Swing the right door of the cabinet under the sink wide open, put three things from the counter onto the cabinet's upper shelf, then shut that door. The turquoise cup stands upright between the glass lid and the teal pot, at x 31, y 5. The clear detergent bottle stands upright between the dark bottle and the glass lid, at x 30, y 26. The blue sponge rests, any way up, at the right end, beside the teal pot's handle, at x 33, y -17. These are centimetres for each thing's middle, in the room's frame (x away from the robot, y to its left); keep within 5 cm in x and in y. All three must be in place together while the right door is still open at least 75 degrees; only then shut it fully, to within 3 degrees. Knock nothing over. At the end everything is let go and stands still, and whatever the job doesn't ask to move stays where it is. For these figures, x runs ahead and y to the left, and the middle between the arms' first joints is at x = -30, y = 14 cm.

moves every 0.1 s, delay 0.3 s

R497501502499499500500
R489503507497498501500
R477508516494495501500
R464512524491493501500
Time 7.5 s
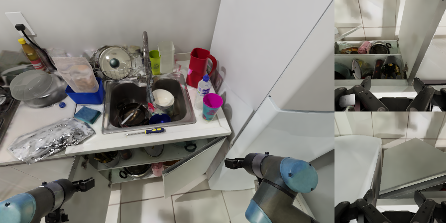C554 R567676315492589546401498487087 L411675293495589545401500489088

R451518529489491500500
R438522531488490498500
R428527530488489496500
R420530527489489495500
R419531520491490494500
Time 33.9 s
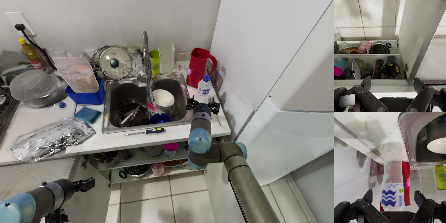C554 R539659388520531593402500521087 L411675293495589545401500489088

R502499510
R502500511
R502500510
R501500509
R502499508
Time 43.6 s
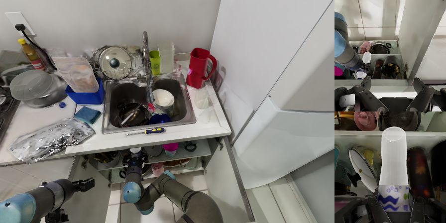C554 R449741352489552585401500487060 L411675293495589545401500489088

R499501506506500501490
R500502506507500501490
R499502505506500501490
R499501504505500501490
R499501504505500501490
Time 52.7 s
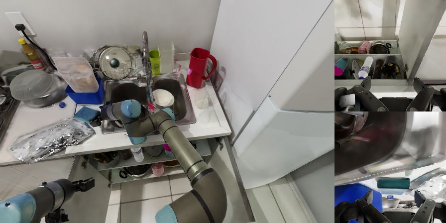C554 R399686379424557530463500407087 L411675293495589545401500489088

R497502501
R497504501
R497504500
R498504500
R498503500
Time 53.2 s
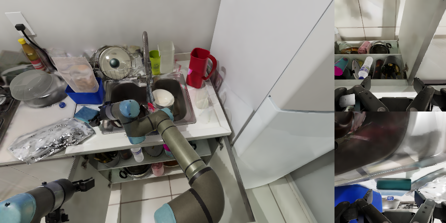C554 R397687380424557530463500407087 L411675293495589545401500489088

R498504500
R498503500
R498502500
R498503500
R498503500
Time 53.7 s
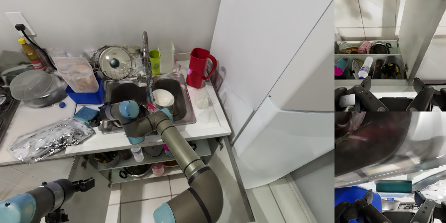C554 R396689380424557530463500407087 L411675293495589545401500489088

R498503500
R498503500
R498503500
R498503501
R498503501
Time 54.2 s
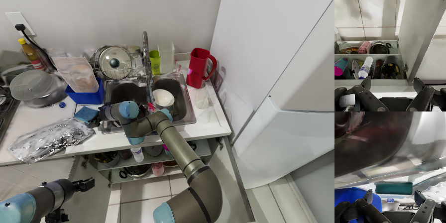C554 R396690380424557530463500407087 L411675293495589545401500489088

R498502500
hold
hold
hold
hold
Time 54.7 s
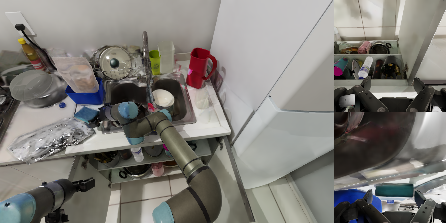C554 R395691380424557530463500407087 L411675293495589545401500489088

R500500500500499500460
R500500500500499500460
R500499500500499500460
R501499501500500500460
R501499501500500499460
R501499501500500500460
R505495501500500500460
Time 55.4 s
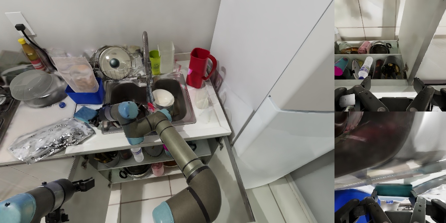C554 R395691380423557529464500407067 L411675293495589545401500489088

R509492501
R512490501
R509486500
R506484499
R505481499
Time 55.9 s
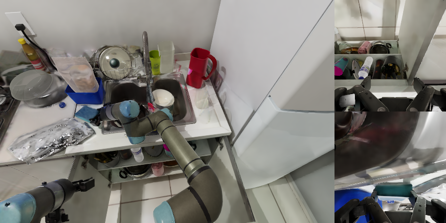C554 R397690381424557529464500407067 L411675293495589545401500489088

R505480499
R505480499
R503486498
R501491499
R500496499
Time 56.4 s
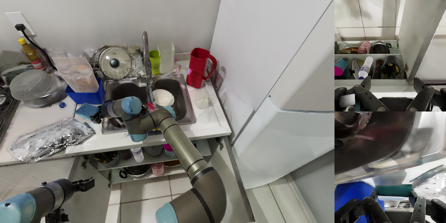C554 R399684381424557529464500407067 L411675293495589545401500489088

R500497499
hold
hold
R500498499
hold
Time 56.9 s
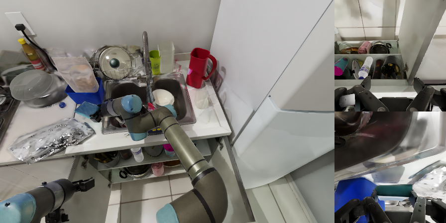C554 R400681381423557529464500407067 L411675293495589545401500489088

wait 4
R501500499
R505499496501503499490
R511498491501505499490
R518497485502509498490
R524496480503510499490
R530495474504513499490
R538495469504515499490
R545495463504517500490
R552497458505518501490
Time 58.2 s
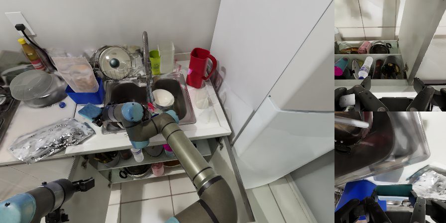C554 R407680375428558539454503411066 L411675293495589545401500489088

R558498453505519502490
R563500449505520503490
R568502446506521504490
R572505443506521505490
R575508441507521506490
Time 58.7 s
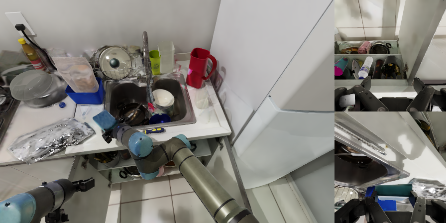C554 R426678359440554559434508425066 L411675293495589545401500489088

R576510441506520507490
R574512443506518507490
R570513447506516507490
R564514451506515507490
R557514457505513507490
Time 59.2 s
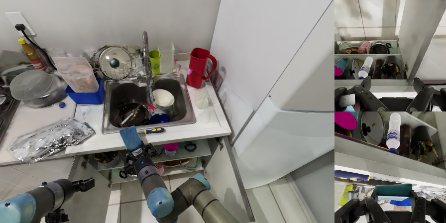C554 R462681330460542582412508453066 L411675293495589545401500489088

R547512464504511506490
R536510474503508504490
R522507484502505502490
R510503493
R502501498
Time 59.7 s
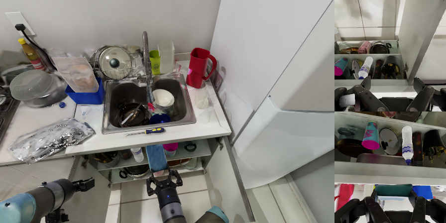C554 R488687310475532591404501473066 L411675293495589545401500489088

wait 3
R501506504498501500490
R505522512496505501490
R511545522492510501490
R520568530489515502490
R529585533486519502490
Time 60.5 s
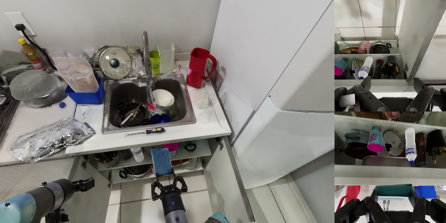C554 R492689307478532592403500477066 L411675293495589545401500489088

R538597530486522502490
R545603523486525501490
R551603514487525500490
R554597505488525500490
R553586496490523499490
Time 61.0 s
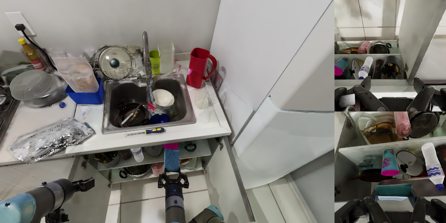C554 R503722320500548588400495503066 L411675293495589545401500489088

R547571490492520499490
R537553489494515499490
R524533491496509499490
R512514496498504499490
R504503498
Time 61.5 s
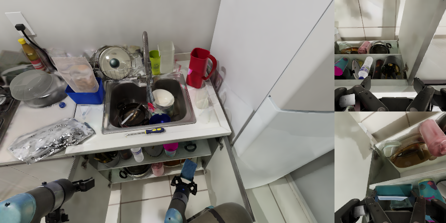C554 R525761320530561574408499538066 L411675293495589545401500489088

hold
hold
hold
hold
R501501514502501500490
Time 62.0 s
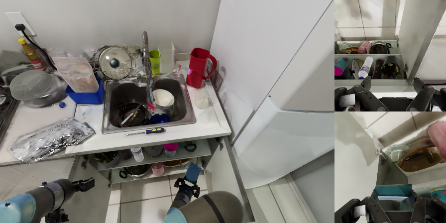C554 R530767318534562570410500544066 L411675293495589545401500489088

R505502549506502499490
R516505589511503496490
R530510610513503493490
R540513600513504492490
R535512569509503494490
R519507531505502497490
R505504508
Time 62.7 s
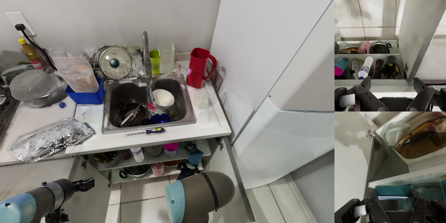C554 R535768344539552576411499546066 L411675293495589545401500489088

hold
hold
hold
hold
hold
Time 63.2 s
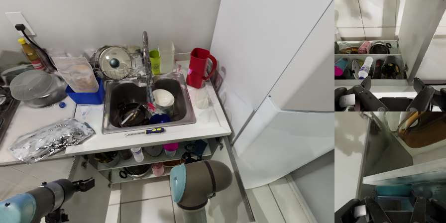C554 R544771361544544579413500549066 L411675293495589545401500489088

hold
R501501503
R501501505
R502502507
R502502506
R503503506
R502502505
R502502505
R502502505
R502502505
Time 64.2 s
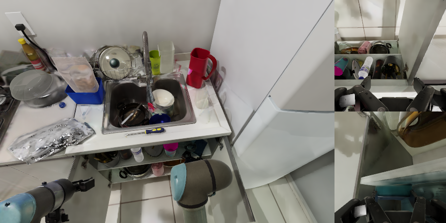C554 R544772363544544579413499549066 L411675293495589545401500489088

R502502504
R501501503
R501502503
R501501503
R501502503
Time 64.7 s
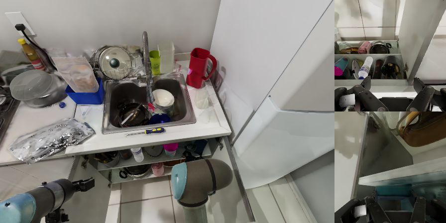C554 R545772365544544579413499549066 L411675293495589545401500489088

R501501502
R501502502
R501502502
R501502502
R501502502
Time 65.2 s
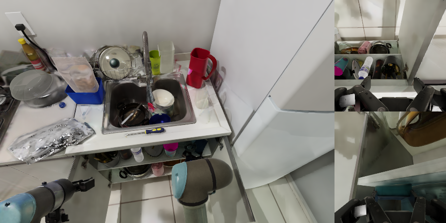C554 R545773366544544579413500549066 L411675293495589545401500489088

R501503502
R501503502
R501502501
hold
hold
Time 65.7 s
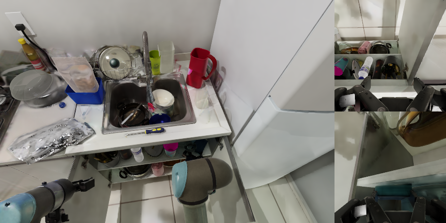C554 R546774367544544579413500549066 L411675293495589545401500489088

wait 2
R500500500499500500522
R500500500499500500522
R500499500500500500522
R500497501501500500515
hold
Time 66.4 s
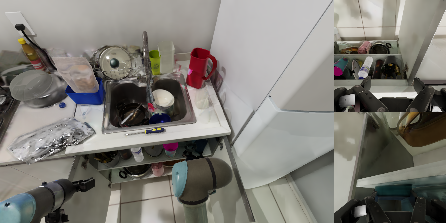C554 R546774367544544578413500549069 L411675293495589545401500489088

hold
hold
hold
hold
R492494493499499501500
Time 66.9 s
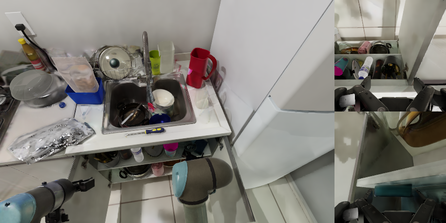C554 R546774367544544578413500549087 L411675293495589545401500489088

R471481473497498502500
R447465444494497504500
R436455416492496505500
R444455402492495504500
R462464406493496503500
R480478433496497501500
R492491467
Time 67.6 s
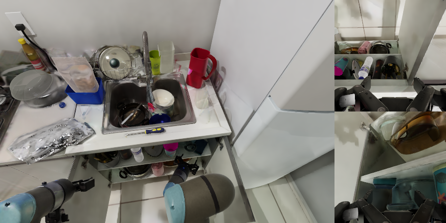C554 R528762346538552576411499545087 L411675293495589545401500489088

R498499491
hold
hold
hold
R502497503
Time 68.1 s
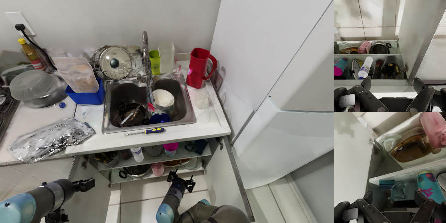C554 R521754325535556575409500542087 L411675293495589545401500489088

R508487511500502500500
R518471522500504500500
R530453532501505501500
R542438536501506501500
R554424535502507500500
R564413528502509499500
R572405518502509499500
R575402504503509499500
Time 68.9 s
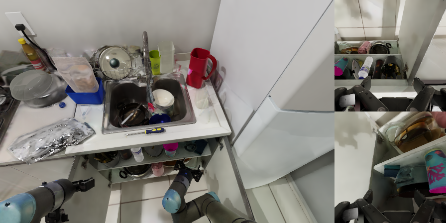C554 R533736336540556573412499548087 L411675293495589545401500489088

R574403490503508498500
R568409477503508498500
R559419469502507498500
R546433467502506498500
R533450470502504497500
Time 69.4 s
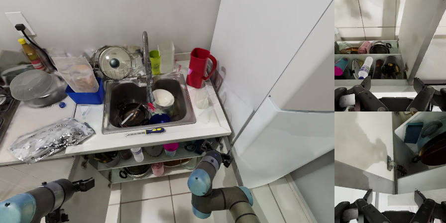C554 R565695339551552569420499560087 L411675293495589545401500489088

R519469480501503498500
R508487490
R502497498
hold
hold
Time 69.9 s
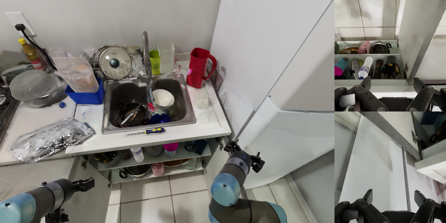C554 R581670327557549566424500566087 L411675293495589545401500489088

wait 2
R503504499498500500500
R512515497492499500500
R525532491484498501500
R536547483476497504500
R540558474472496508500
R538562465472495512500
R531562459475495516500
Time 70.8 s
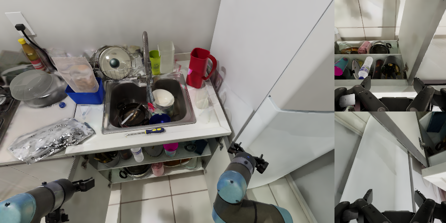C554 R587677325556557560424508564087 L411675293495589545401500489088

R522557457479495519500
R513549460484496521500
R505538466490496520500
R500527474495498516500
R498515484498499510500
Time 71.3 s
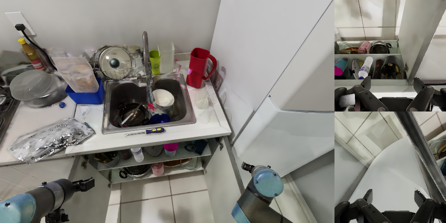C554 R600701310539585537417514554087 L411675293495589545401500489088

R499506493499500505500
R500501499
hold
hold
hold
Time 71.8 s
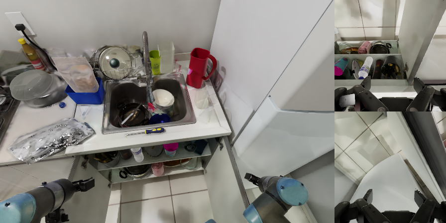C554 R601713299517594530414500550087 L411675293495589545401500489088

hold
R497500502500499500500
R494501504501498500500
R492500506
R492501506
R493500505501499499500
R494500505
R493500505501498499500
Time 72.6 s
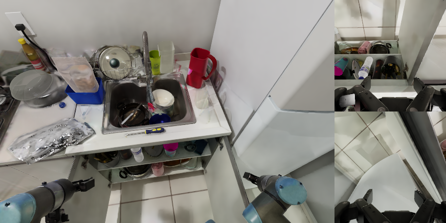C554 R599713301516594531413499549087 L411675293495589545401500489088

R493500505
R494500505
R493501505500499500500
R493501505501498500500
R493500505
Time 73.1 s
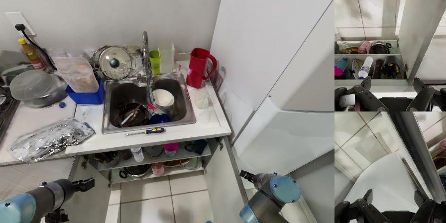C554 R596712303517593532412500547087 L411675293495589545401500489088

R493501505
R491500506501498500500
R491500507
R489500509501497499500
R487501510501497500500
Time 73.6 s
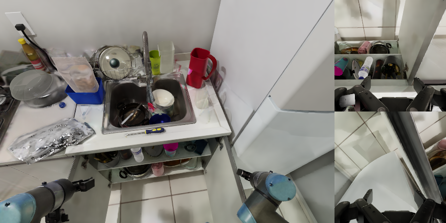C554 R593713306516593533411499545087 L411675293495589545401500489088

R487501510502497499500
R487501509
R486501509501498500500
R487501509501497500500
R487501510501497500500
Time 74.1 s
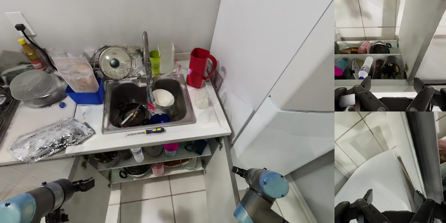C554 R588712310516592536409499542087 L411675293495589545401500489088

R490501508501498499500
R489501507501498500500
R489501507501497499500
R486501510501497500500
R489502508
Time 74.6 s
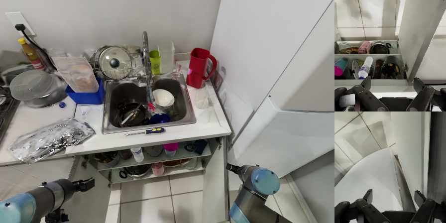C554 R583712314515591538408499538087 L411675293495589545401500489088

R490502507501498500500
R490501507
R487501509502497500500
R490502507
R490501507501498499500
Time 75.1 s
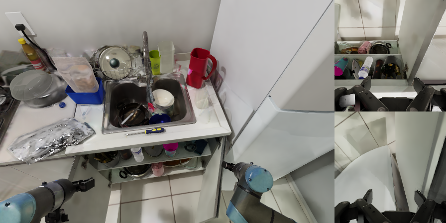C554 R578712318514590541406499535087 L411675293495589545401500489088

R488501508501498499500
R486501510501497499500
R490501508
R490501508501498500500
R489500508501498500500
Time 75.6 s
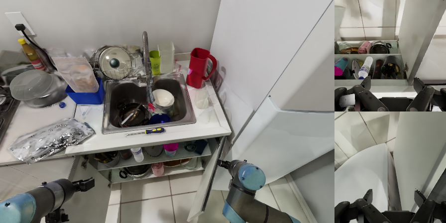C554 R573713322513589543405499532087 L411675293495589545401500489088

R486500510502497500500
R489500508
R490500508501498499500
R489501508501498499500
R487500510502497499500
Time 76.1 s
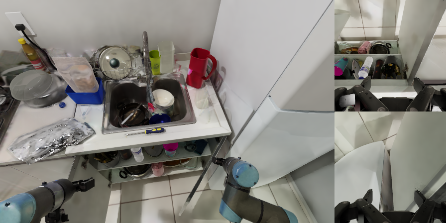C554 R568713325512589545404498528087 L411675293495589545401500489088

R490500508
R490501507501498500500
R489500508501498500500
R487500510501497500500
R489499508
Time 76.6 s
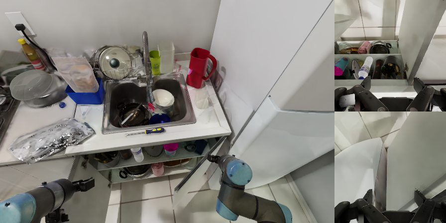C554 R563713329511587548403499525087 L411675293495589545401500489088

R490500508501498499500
R489500508502498499500
R487501510502497499500
R490500507
R490500508501498500500
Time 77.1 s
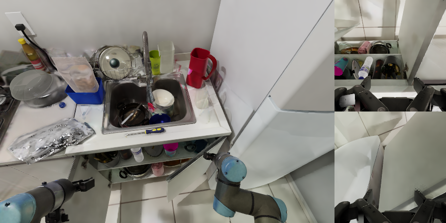C554 R558713333510586549402499521087 L411675293495589545401500489088

R489499509501498500500
R486500510502497499500
R489500508
R490500507501498499500
R490501508501498500500
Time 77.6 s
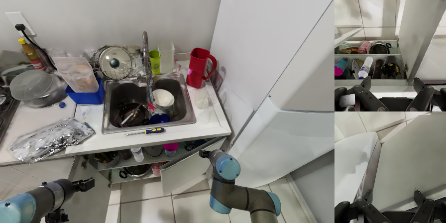C554 R553713337508585552402499518087 L411675293495589545401500489088

R487500510501497500500
R490500508
R489500508501498500500
R489500508502498499500
R487500510502497499500
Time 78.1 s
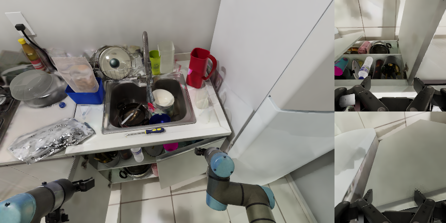C554 R548713341507584553401499514087 L411675293495589545401500489088

R490500508
R491500507501498500500
R491500506
R491500507501498500500
R494499505
